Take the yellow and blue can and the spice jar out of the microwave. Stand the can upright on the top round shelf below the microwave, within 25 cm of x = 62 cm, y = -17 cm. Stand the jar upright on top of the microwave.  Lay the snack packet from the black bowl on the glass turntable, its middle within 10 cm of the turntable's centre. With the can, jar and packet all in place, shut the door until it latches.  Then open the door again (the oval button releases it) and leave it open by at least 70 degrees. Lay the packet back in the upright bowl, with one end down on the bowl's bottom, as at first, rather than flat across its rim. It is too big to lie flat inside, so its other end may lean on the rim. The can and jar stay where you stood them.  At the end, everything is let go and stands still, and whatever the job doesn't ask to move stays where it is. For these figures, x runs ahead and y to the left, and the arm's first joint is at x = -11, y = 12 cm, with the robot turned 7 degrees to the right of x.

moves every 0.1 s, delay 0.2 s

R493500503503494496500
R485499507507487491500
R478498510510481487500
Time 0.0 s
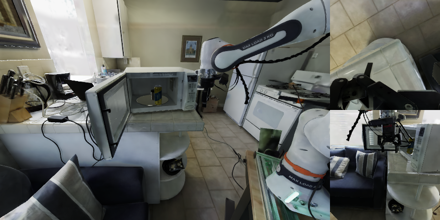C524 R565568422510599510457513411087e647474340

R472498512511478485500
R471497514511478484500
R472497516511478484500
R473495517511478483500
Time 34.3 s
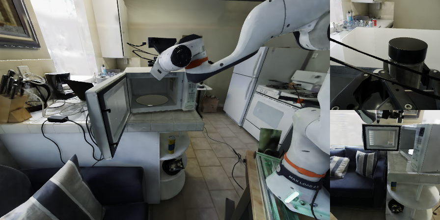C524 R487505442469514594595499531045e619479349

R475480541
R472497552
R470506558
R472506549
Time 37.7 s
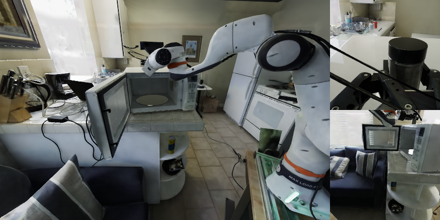C524 R472512475469514594595500531045e598495366

hold
hold
R501500499500500500540
R501500499500500500540
R501500499500500500540
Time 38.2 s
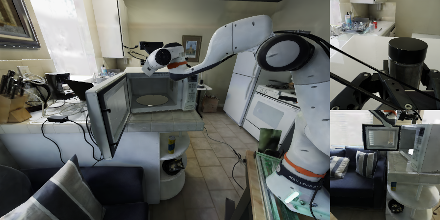C524 R472512475469514594595500531045e598495366

R501500499500500500535
R501500500500500500526
R501500500500500500517
R501500500500500500508
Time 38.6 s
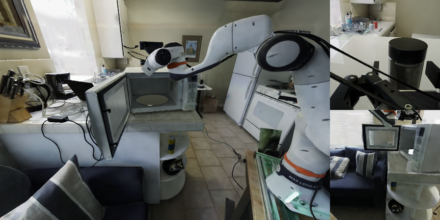C524 R472512475469514594595500531079e598495366

hold
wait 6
R506499485
R511497471
R516495458
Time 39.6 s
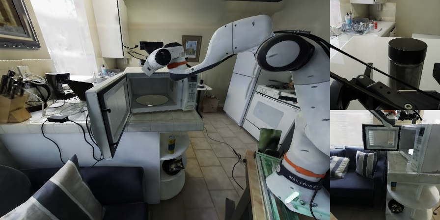C524 R472512475469514594595500532087e598494365

R518495461
R526496459
R530499458500503499500
R534501455500503499500
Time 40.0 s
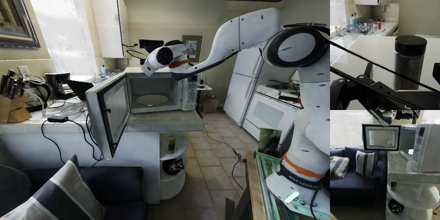C524 R472510465466513593594501534087e602490360

R530502462500503499500
R531507461500503498500
R532512460500503497500
R533517457500502496500
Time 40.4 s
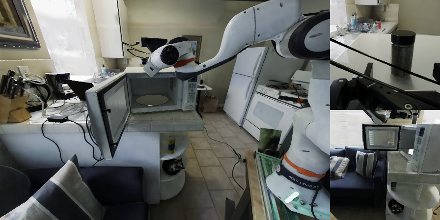C524 R478510454467513593594501534087e609485355

R529515463501502496500
R528522468501501494500
R527529473502500493500
R526536474502500492500
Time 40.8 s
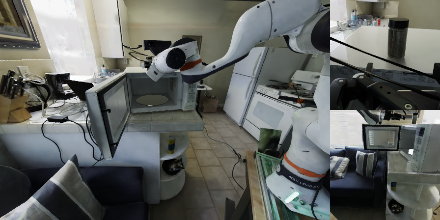C524 R483515443466515593594497534087e615481351

R522531479502501493500
R521531479503501492500
R520532479503500492500
R520536478503499491500
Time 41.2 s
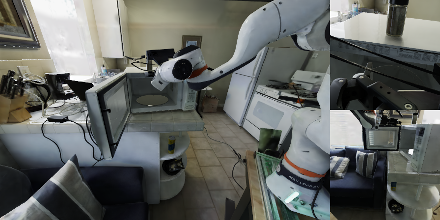C524 R487525438466517592593491536087e618480349

R518528482503500493500
R518528481503500493500
R518529480504500492500
R519533478504499492500
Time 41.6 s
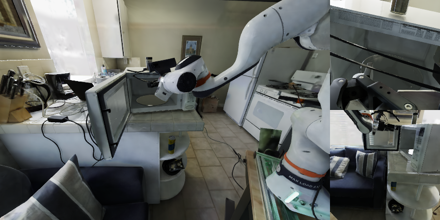C524 R490537432465519592591482538087e619479348

R517526482504500493500
R517527482504499493500
R517528482504499492500
R517533480504499492500
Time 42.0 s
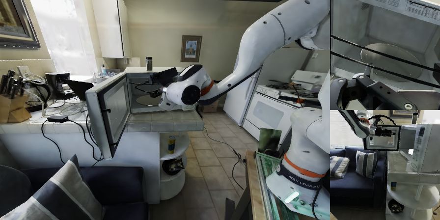C524 R493548427464520591588475540087e619479347

R515526483504500493500
R514527483504500493500
R513530483504499493500
R513535482504499492500
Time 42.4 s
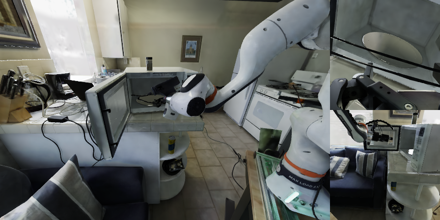C524 R497558422463522590585468542087e619479346

R511530485504499493500
R510531485504499493500
R510533485504499492500
R511537483505499491500
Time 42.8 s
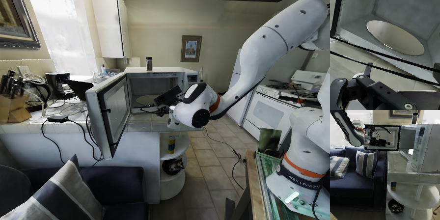C524 R500569417462524590581461544087e617480346

R509530486505499493500
R510532487505498493500
R511534488505498492500
R513538488505498491500
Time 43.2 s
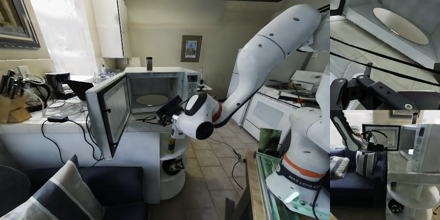C524 R503580412462526589576454546087e613481346

R510530490505499493500
R510532490506498492500
R511534491506497492500
R513538492506496491500
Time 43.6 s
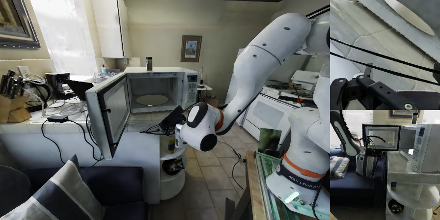C524 R507592408462527588571447547087e609483346

R511532494506497492500
R512533495506497492500
R512534496507497491500
R514538496507496490500
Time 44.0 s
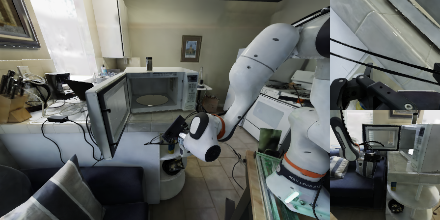C524 R511603406461528587563439548087e604486346

R512532498506497492500
R513533500507496492492
R513534501507496492492
R515538502508495491495
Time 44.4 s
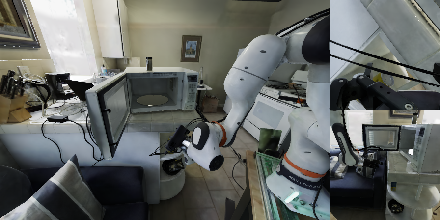C524 R515614405460529587555432548085e598490347

R513532503507496492500
R514534505507496492500
R514535507507495491500
R516538508508494490500
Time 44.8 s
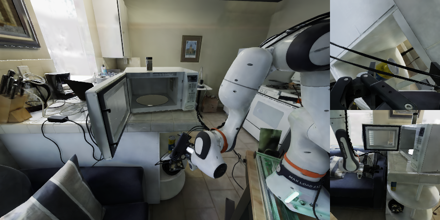C524 R520626405458529586547426548080e592495348

R513531508507495492500
R514532509508495492492
R514533509508495491492
R515537510509494490494
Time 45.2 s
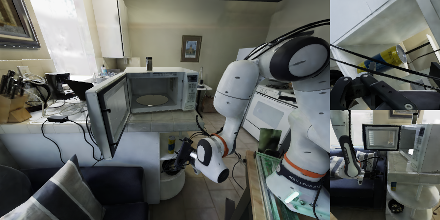C524 R526637407457530585537420547078e585502349

R511531509508495492500
R511533510508494492500
R510535511508494491500
R512539512509493490500
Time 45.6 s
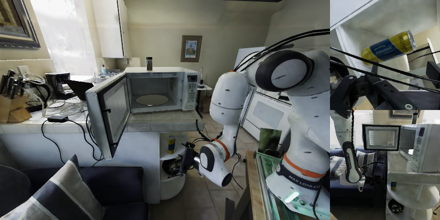C524 R532647410455530584527415545072e580509351

R509532511508494492500
R509534511508494491492
R509536511509493491492
R511539512509493489494
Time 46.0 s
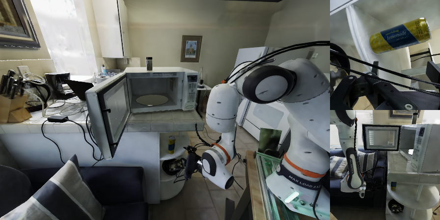C524 R537658412453531583517411543070e574518351

R509533510509494491500
R510536510509493490500
R510537511509493489500
R512541512510492488500
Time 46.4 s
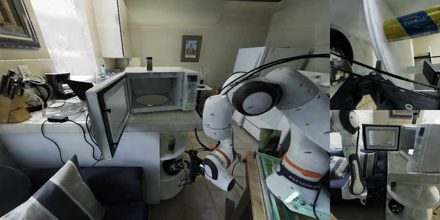C524 R542668415452531582508408540064e570528352

R509534511509493490500
R509536510509493490492
R510538510509492490492
R512541511510492489495
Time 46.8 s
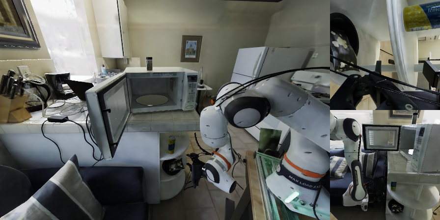C524 R547677418450532581498407536062e567537352

R509535510509493491500
R509535509509493491500
R507532508508493491500
R506529508508493491500
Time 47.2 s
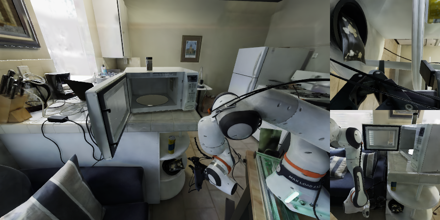C524 R552688420449533579488406531056e565548353

R505526507508494492500
R504522506507494493500
R503519505506495494500
R501515504506495495500
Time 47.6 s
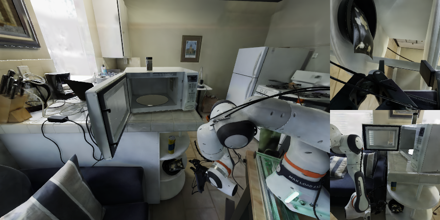C524 R556697423448534578479406527056e565558353

R499510503505496497500
R499508502505497497495
R499508502505497497495
R500508502505497496500
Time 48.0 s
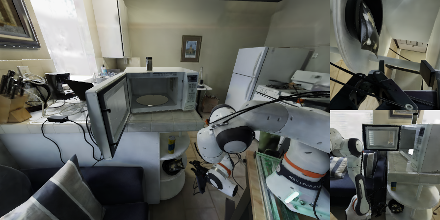C524 R557700424447534578476406525055e565562353

R501509503505496496500
R500508502505497496500e503511508
R499506502505497497500e502509507
R498504501505498498500
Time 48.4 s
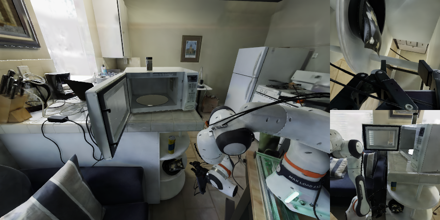C524 R558702424447535577474406524051e565564353

R498502501504498499500
R498501501504499499500
R499501501504499499500
R499501501503500499500
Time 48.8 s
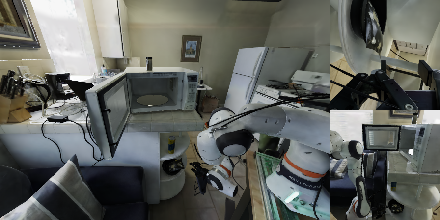C524 R558703424446534577473406522051e566566353

R500502501
hold
hold
hold
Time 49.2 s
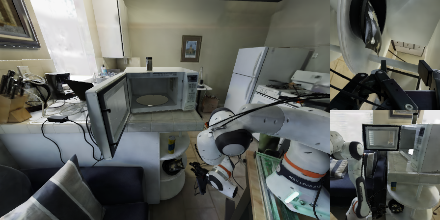C524 R557703424446532577472406519051e566566354

hold
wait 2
R498513502502498496500
R496528506505497493500
R494542508506496490500
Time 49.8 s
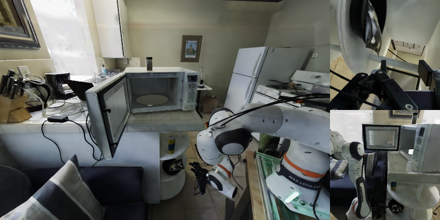C524 R557704425446532578471406519051e566568355

R496541509505497491500
R497543511505498491500
R496542513505498491500e513536512
R491538520504499492500e514532516
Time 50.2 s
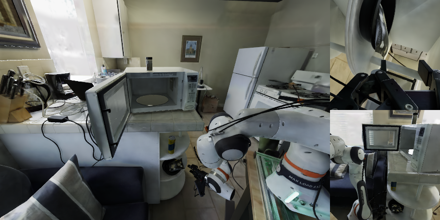C524 R555713425444532577463408511051e568575356

R488535526503500493500
R484529529501500495500
R482523529499500496500
R484517525498500497500
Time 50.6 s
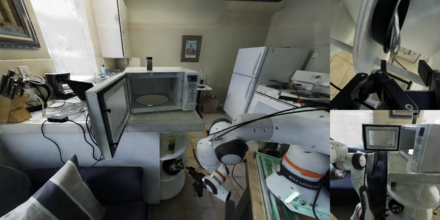C524 R552721431445530578458409506051e571583359

R486514520e509509516
R489513515e508507514
R491513512
R494513510
